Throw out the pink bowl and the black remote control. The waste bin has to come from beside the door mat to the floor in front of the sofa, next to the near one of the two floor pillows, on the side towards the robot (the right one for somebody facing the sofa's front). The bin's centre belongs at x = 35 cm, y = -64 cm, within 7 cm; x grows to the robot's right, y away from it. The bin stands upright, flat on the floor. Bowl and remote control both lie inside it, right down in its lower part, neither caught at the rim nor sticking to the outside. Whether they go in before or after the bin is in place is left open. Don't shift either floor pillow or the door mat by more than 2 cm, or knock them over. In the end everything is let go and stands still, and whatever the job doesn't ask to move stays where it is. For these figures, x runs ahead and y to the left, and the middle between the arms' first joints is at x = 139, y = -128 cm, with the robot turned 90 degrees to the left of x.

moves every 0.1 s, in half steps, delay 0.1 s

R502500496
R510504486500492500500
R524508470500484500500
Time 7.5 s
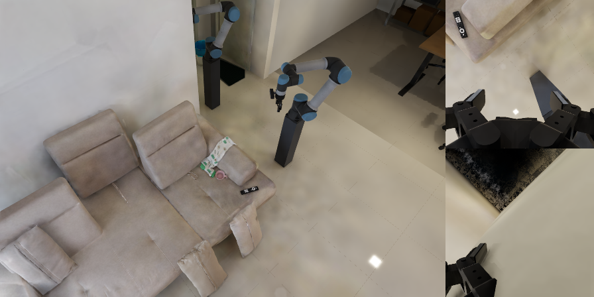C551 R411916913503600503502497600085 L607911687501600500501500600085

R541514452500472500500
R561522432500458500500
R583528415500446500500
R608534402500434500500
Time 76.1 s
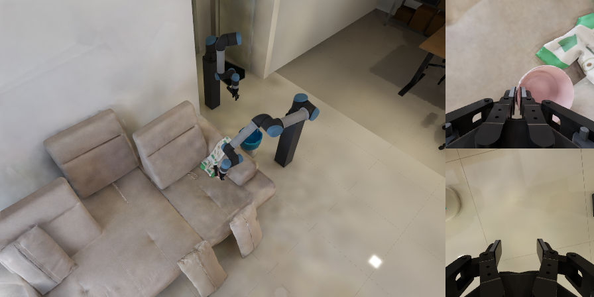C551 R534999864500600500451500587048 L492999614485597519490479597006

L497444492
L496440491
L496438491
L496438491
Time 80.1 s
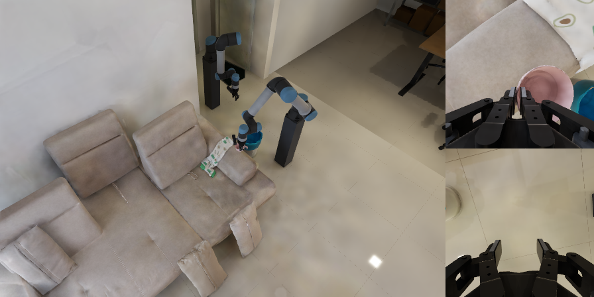C551 R534999864500600500451500587048 L539999660498600505489494599006

L654462579491500497494
L627470561492500498494
L593478545494500499494
L561486527
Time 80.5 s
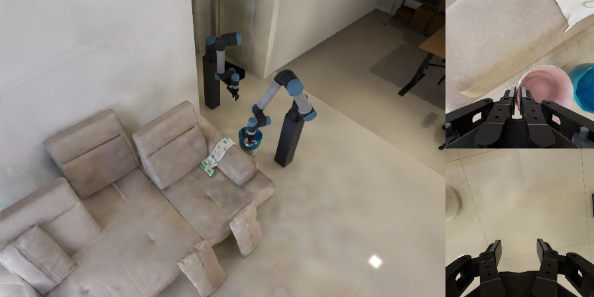C551 R534999864500600500451500587048 L558999670500600502489498599006

L534490516
L517494508
L508496505
L504496502
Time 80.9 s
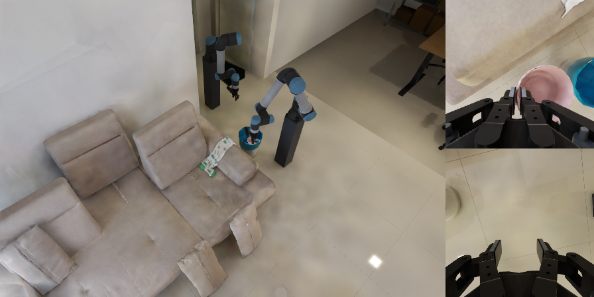C551 R534999864500600500451500587048 L564999673500600501489499599006

L501496502
hold
hold
hold
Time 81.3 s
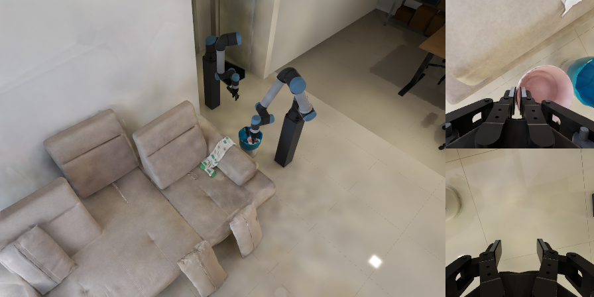C551 R534999864500600500451500587048 L564999673500600500489500599006

hold
L493508512
L477532541
L455570589
L439614649501500497494
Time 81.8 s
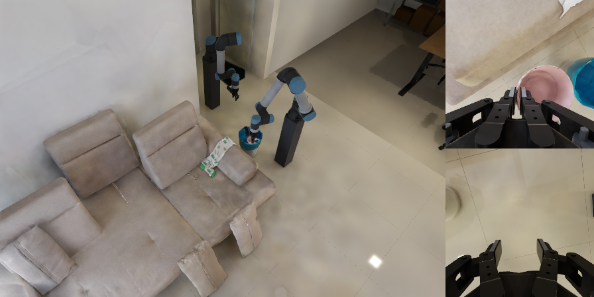C551 R534999864500600500451500587048 L563999675500600500489500599006

L433656710
L448634681
L463658719501500494494
L481620665
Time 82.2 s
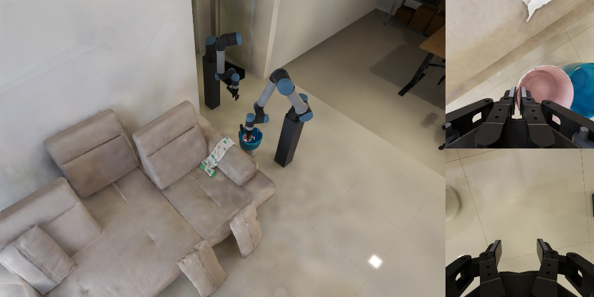C551 R534999864500600500451500587048 L555999695500600500489500599006

L499646708
L526672743500500496494
L531644702
L562660724500500496494
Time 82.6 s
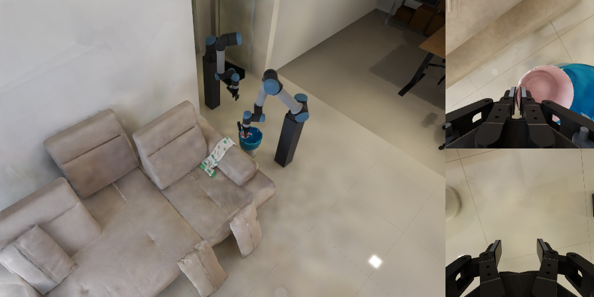C551 R534999864500600500451500587048 L553999719501600501489500599006

L558618663
L585632679498500494494
L613640682
L598614644
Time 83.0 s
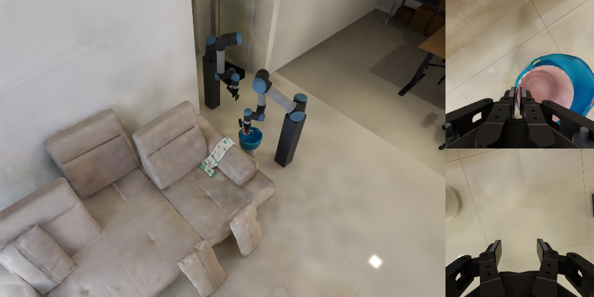C551 R534999864500600500451500587048 L559999743503600500489500599006

L615616637
L621606617498500497494
L619596599
L601578575
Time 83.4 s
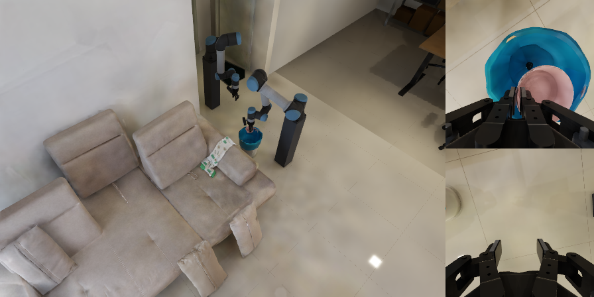C551 R534999864500600500451500587048 L572999761504600500489501599006

L573554546
L547534524
L528520510
L517512504
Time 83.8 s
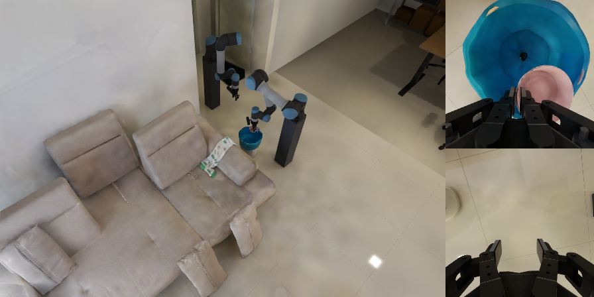C551 R534999864500600500451500587048 L581999768504600499489501599006

L511508498
L508506497
L507506496
L505504497
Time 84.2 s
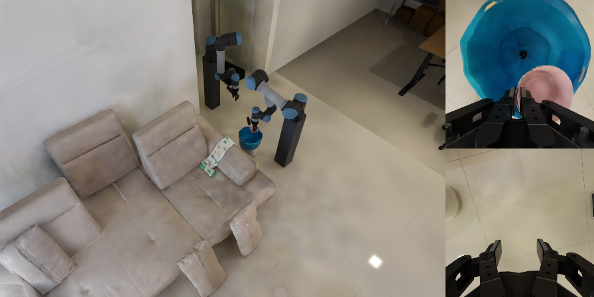C551 R534999864500600500451500587048 L582999768504600499489501599006

hold
hold
hold
hold
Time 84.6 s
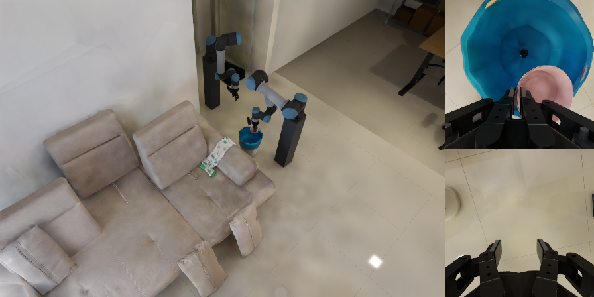C551 R534999864500600500451500587048 L583999768505600499489502599006

hold
L495510503
L485540510
L473584517
L462638522
L457688525
L456730524
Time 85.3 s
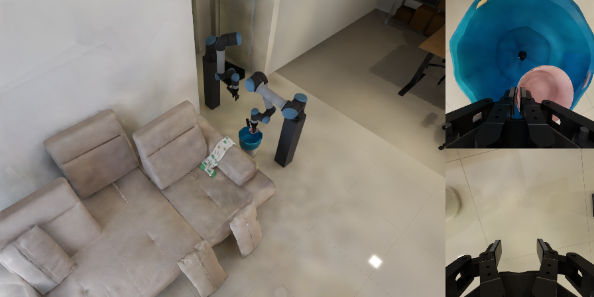C551 R534999864500600500451500587048 L580999770505600499489501599006

L463758517
L475704509
L484708501
L495704492
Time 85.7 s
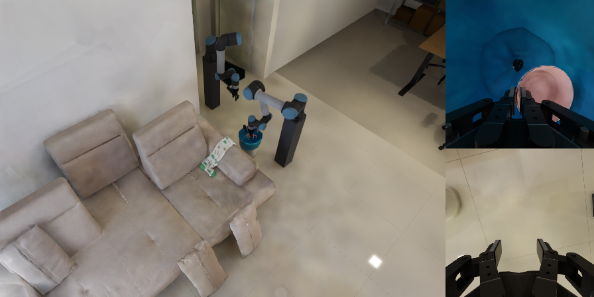C551 R534999864500600500451500587048 L576999773505600499490501599006

L500702486
L507686481
L508646483
L507598486
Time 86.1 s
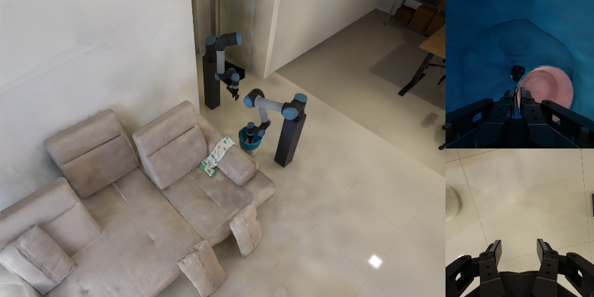C551 R534999864500600500451500587048 L576999772505600499490501599006

L503558491
L501530494
L501514497
L499506498
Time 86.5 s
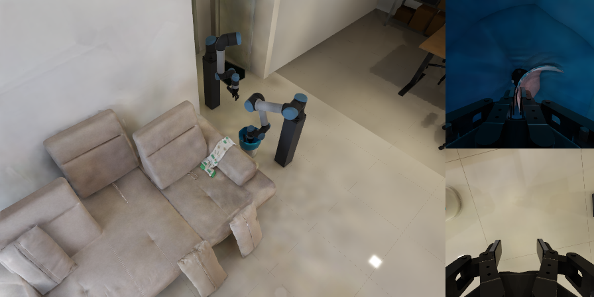C551 R534999864500600500451500587048 L577999770505600499490501599006

hold
hold
hold
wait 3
L500500500499500498524
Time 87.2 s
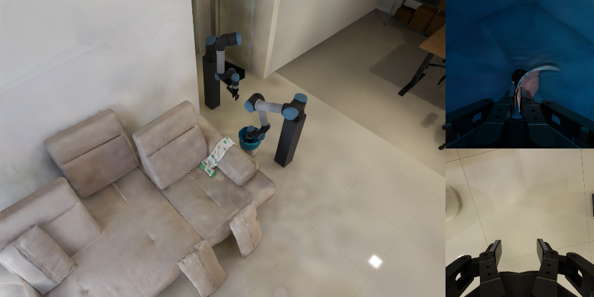C551 R534999864500600500451500587048 L577999770505600499489502599006

L500500500499500498524
L500500500499500498524
L498498501500500500524
L497498502500500500517
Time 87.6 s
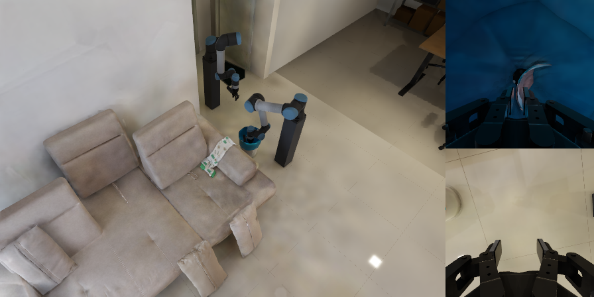C551 R534999864500600500451500587048 L577999770506600498489502599020

L495498503
L496498505
L498498504
L498498504
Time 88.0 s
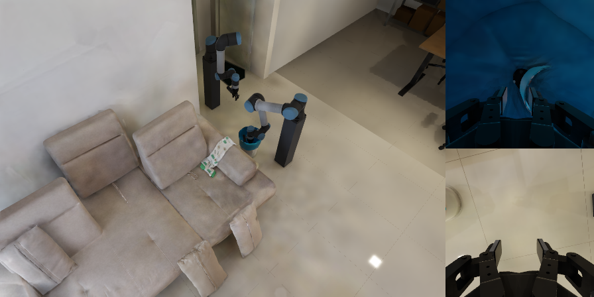C551 R534999864500600500451500587048 L577999770506600498489502599030

hold
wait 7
L500488500
L497452502
L495398503
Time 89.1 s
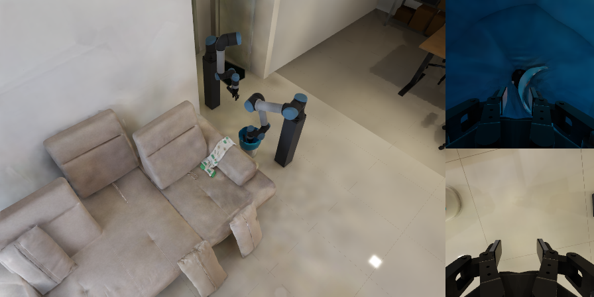C551 R534999864500600500451500587048 L576999770505600498489502599030

L498338504
L503282501
L515242493
L516290492
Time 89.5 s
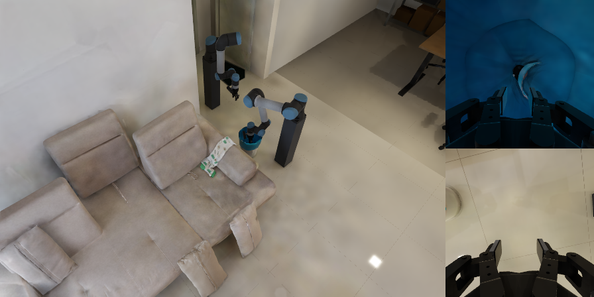C551 R534999864500600500451500587048 L576999771505600498489502599030

L527282483
L536288474
L541298471
L539332472
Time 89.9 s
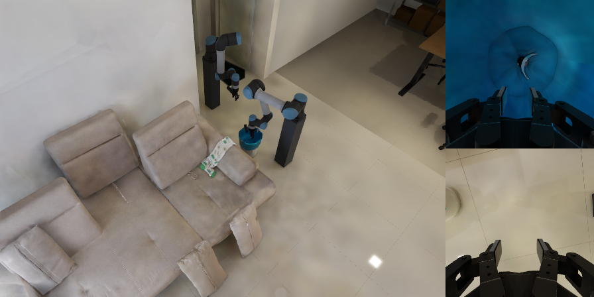C551 R534999864500600500451500587048 L579999769505600498489502599030

L529384479
L519430485
L509464492
L505482497
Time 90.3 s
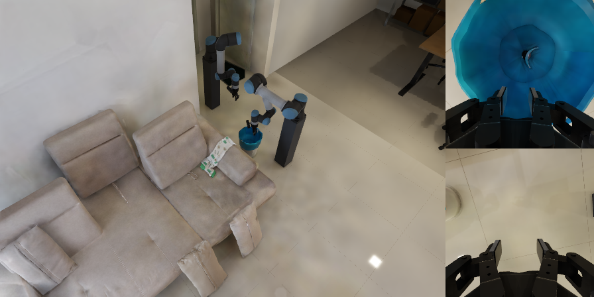C551 R534999864500600500451500587048 L582999767505600498489502599030

L503492498
hold
hold
hold
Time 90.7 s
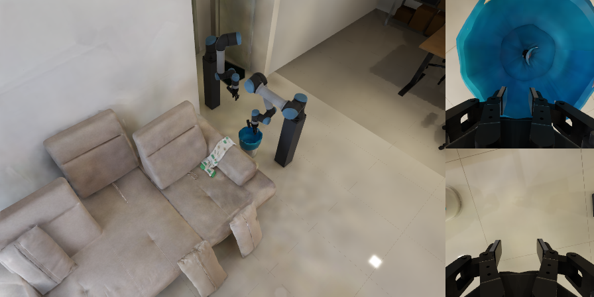C551 R534999864500600500451500587048 L583999766505600498489502599030

hold
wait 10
L496506472504494502500
L492520410516480506500
L493530350526466514500
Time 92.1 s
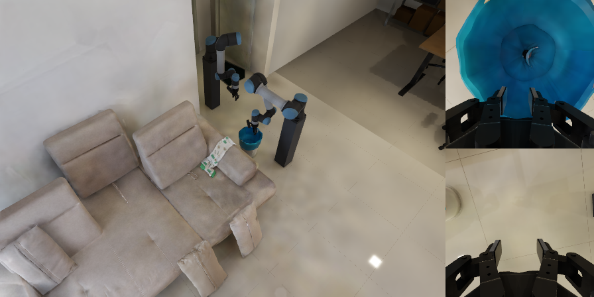C551 R534999864500600500451500587048 L583999765505600499488501599030

L498532335528464518500
L501524366521470515500
L503514410514480510500
L503506450509488506500
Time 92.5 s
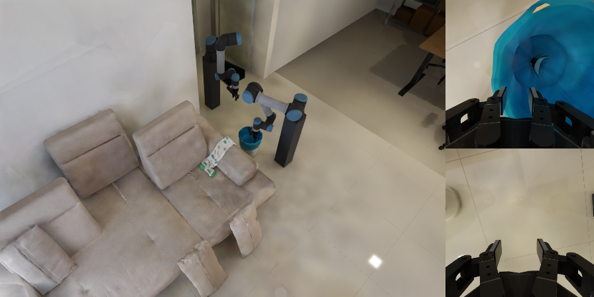C551 R534999864500600500451500587048 L582999749499600509476491597030

L503502475504494502500
L500500488
L500500493
hold
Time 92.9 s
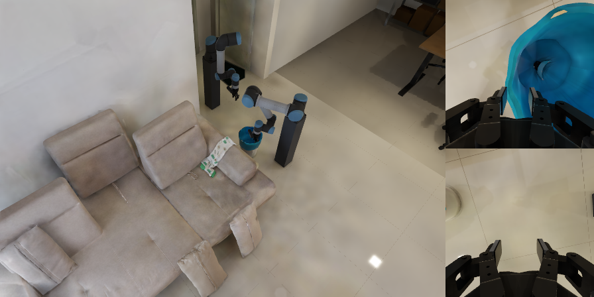C551 R534999864500600500451500587048 L583999744497599512473488595030

hold
hold
hold
hold
L503506493500500500528
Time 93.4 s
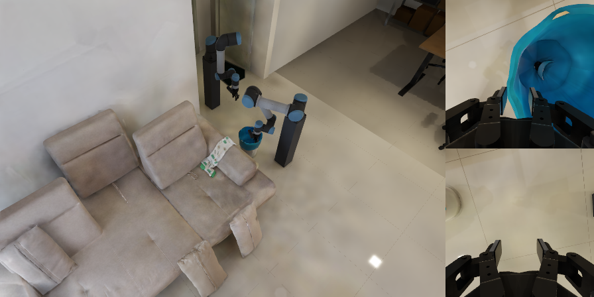C551 R534999864500600500451500587048 L583999744497599512472488595030

L506512484500500500528
L509522480500500500528
L508532478500500500528
L507530481500500500518
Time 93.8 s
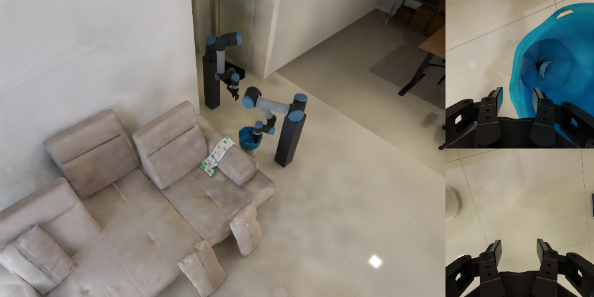C551 R534999864500600500451500587048 L583999742497599512472488595054

L505536490
L502540496
L500544500
L499538503
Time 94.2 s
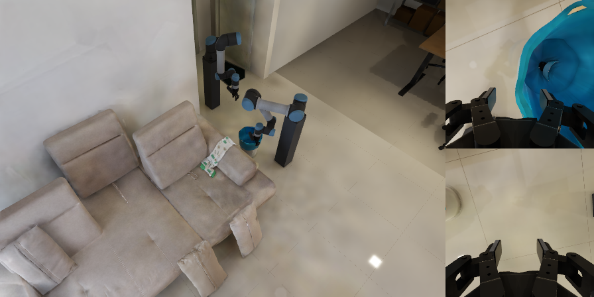C551 R534999864500600500451500587048 L584999741497599512473488595058

L499538503
L499540506
L499542506
L499536506
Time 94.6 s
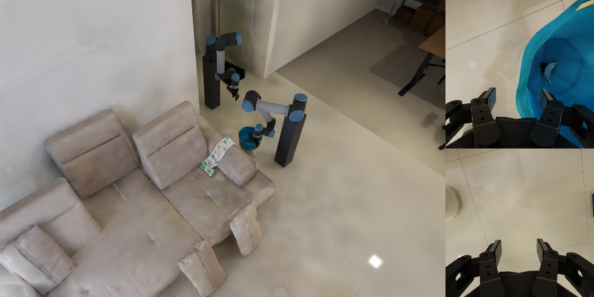C551 R534999864500600500451500587048 L583999741497599512472488595058

L500528504
L500518504
L501510502
L501506502
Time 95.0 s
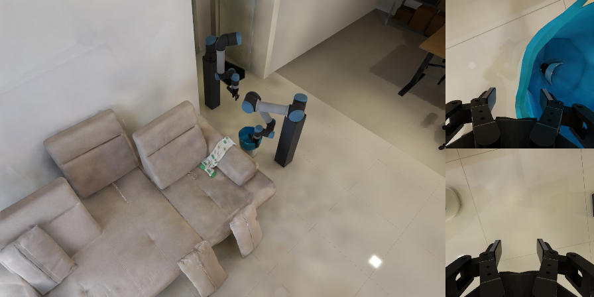C551 R534999864500600500451500587048 L583999741497599512472488595058

L501502502500500500460
L501502502500500500460
L501502502500500500460
hold
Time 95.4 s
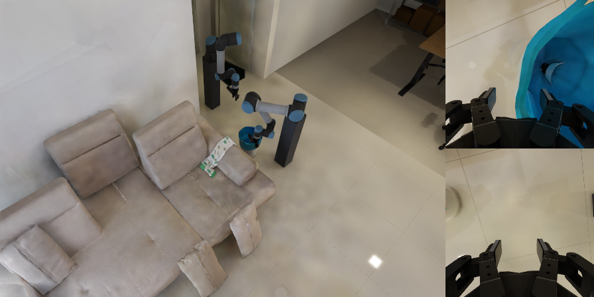C551 R534999864500600500451500587048 L583999742497599512472488595053

L500500500500500500460
L500498500500500500466
L500498500500500500480
L500498500500500500482
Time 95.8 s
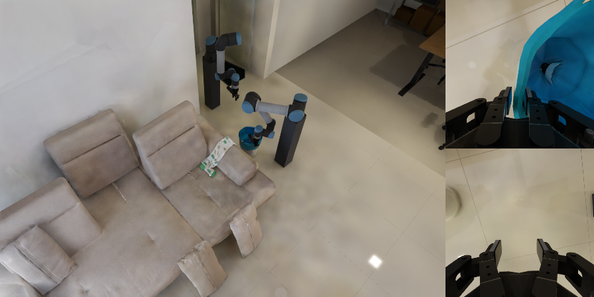C551 R534999864500600500451500587048 L584999742497599512472488595014

L500498500500500500489
L500498500500500500491
L500498500500500500491
L500500500500500500491
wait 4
L500488500
L500476500
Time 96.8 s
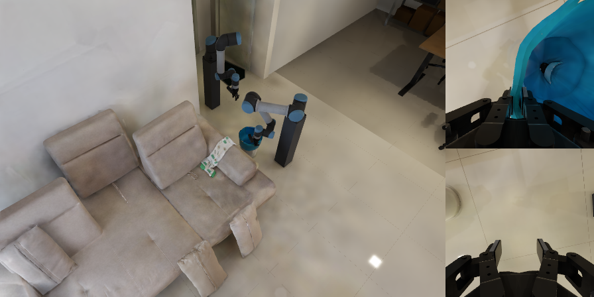C551 R534999864500600500451500587048 L584999742497599512473488595009

L500464500
L497456499
L496452500
L496448500
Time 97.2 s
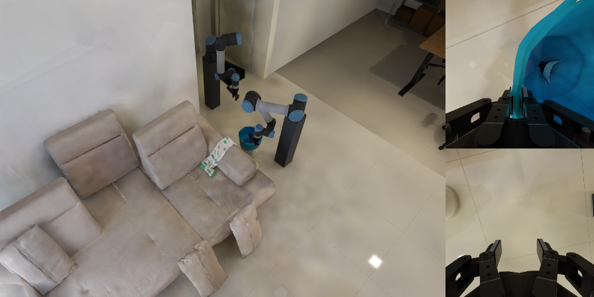C551 R534999864500600500451500587048 L584999741497599512472488595009

L496448500
L496454500
L496466500
L496478500
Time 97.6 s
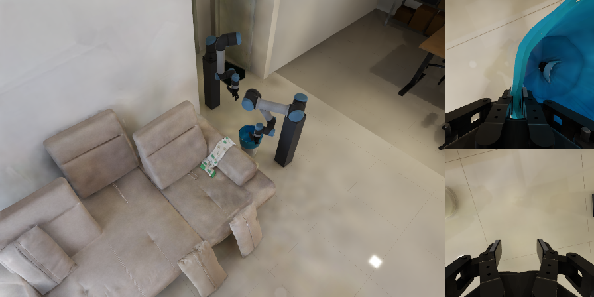C551 R534999864500600500451500587048 L584999742498599512472488595009

L497486502
L498492501
L498496501
hold
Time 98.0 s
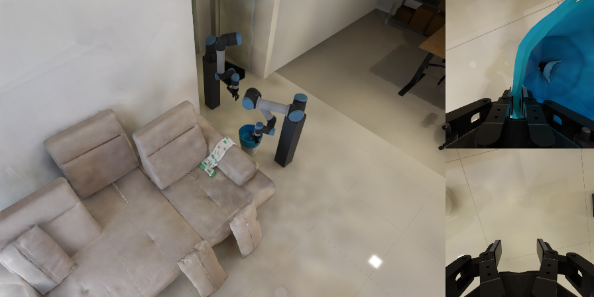C551 R534999864500600500451500587048 L584999742497599512472488595009

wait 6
L500502493
L501500473
L506498444498496501491
L513496406497494499491
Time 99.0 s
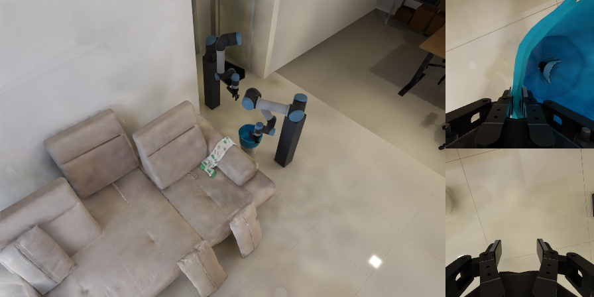C551 R534999864500600500451500587048 L583999741497599512473488595009

L523494371497490499491
L538492337497488499491
L556488311497486499491
L579486294499486498491
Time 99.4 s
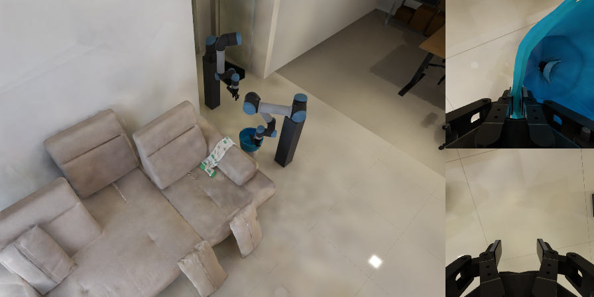C551 R534999864500600500451500587048 L585999727496599511469488594009

L604484285499484498491
L629484283499484498491
L651484292499482498491
L670484306502482499491
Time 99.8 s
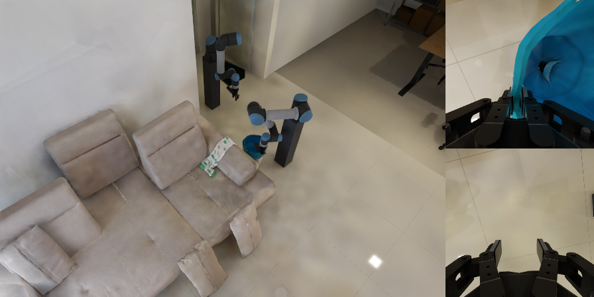C551 R534999864500600500451500587048 L596999702496599510463489592009

L683484327502482499491
L690484351502482499491
L688484378503484501491
L678484404503486501491
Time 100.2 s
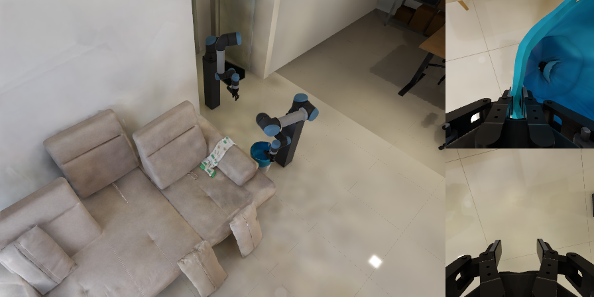C551 R534999864500600500451500587048 L616999679495599510457489589009

L660486427503488501491
L633488447503490501491
L600490466502492499491
L565494482
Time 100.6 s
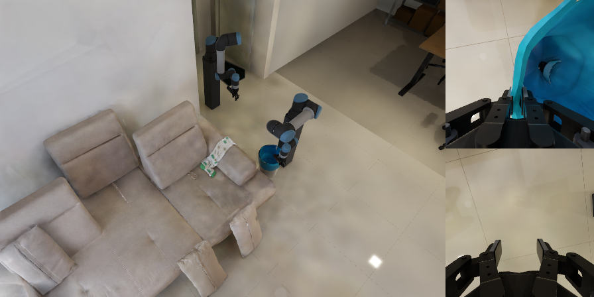C551 R534999864500600500451500587048 L636999669494599510452488587009

L540496491
L521496496
L512498500
L507498500
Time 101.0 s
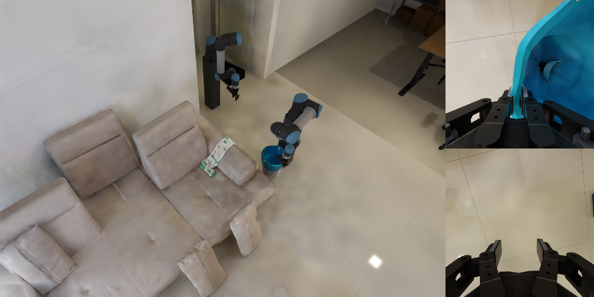C551 R534999864500600500451500587048 L641999667494599511450488586009

L506498501
L504498502
hold
hold
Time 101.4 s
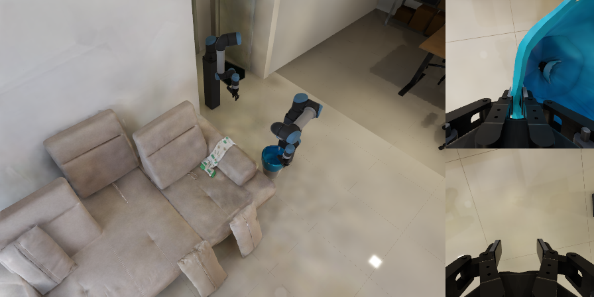C551 R534999864500600500451500587048 L642999667494599511450488586009

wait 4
L501504490498498501491
L511512462498490501491
L528524418498476501491
L554534367500462500491
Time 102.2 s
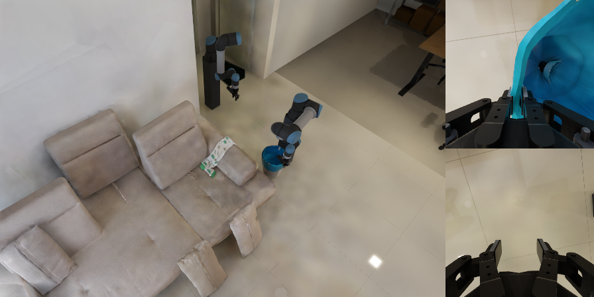C551 R534999864500600500451500587048 L643999666494599511449488585009

L590538315500448500491
L633532275500438500491
L618522314500450500491
L657510301498444501491
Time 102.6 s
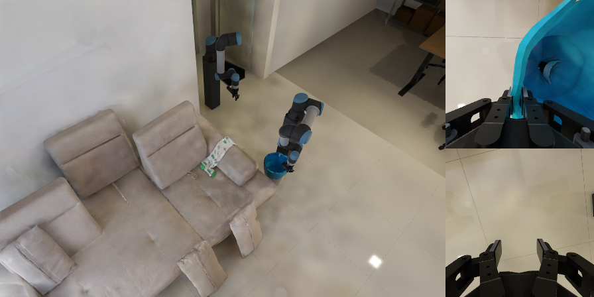C551 R534999864500600500451500587048 L651999648492599510434488574009

L694494298498442501491
L661490341498454501491
L695478341498452501491
L709468355500452500491
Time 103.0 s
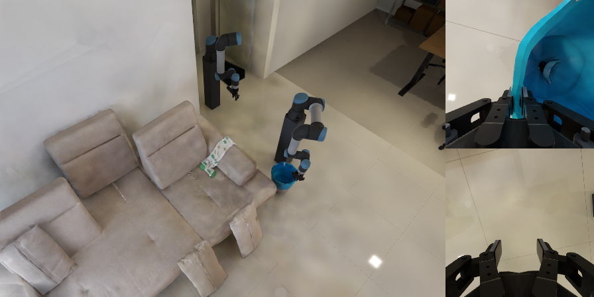C551 R534999864500600500451500587048 L671999625490599507419488557009

L670472390500464500491
L667466404500466500491
L634470430498474501491
L596478452498482501491
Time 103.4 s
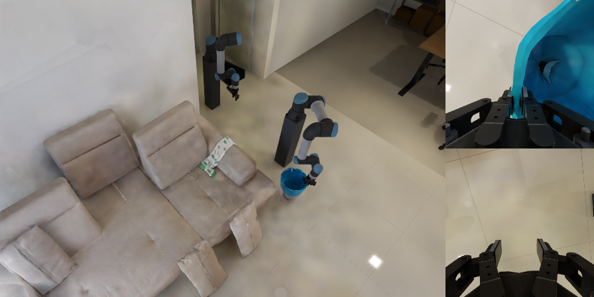C551 R534999864500600500451500587048 L692999611489599506411488543009

L561484470498488501491
L533490481498494501491
L516494487
L508496490
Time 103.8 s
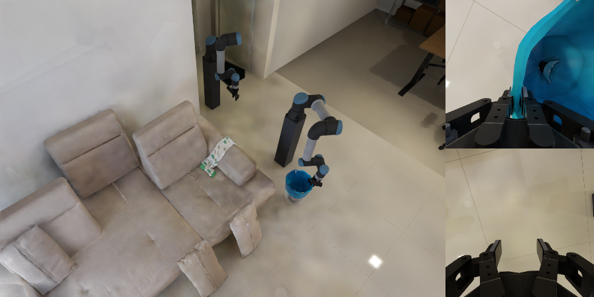C551 R534999864500600500451500587048 L701999607489599505408487537009

L505498492
L503498493
L501498494
hold
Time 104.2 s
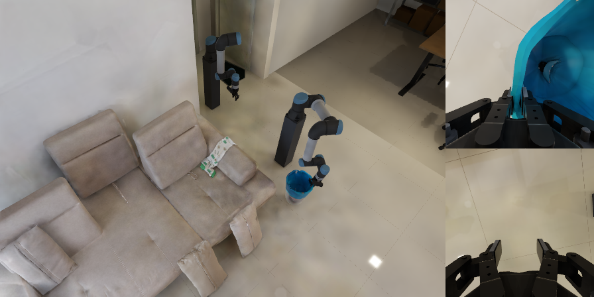C551 R534999864500600500451500587048 L702999606488599505408487537009

hold
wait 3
L493504493502498499491
L477510468502492499491
L450518427501482497491
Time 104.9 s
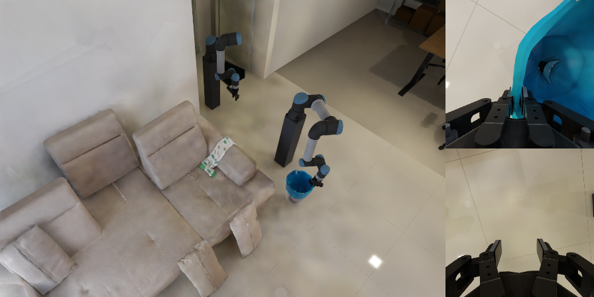C551 R534999864500600500451500587048 L701999605488599504408488537009

L419528386501472497491
L382536350501462497491
L348540324502454499491
L319540312500448500491
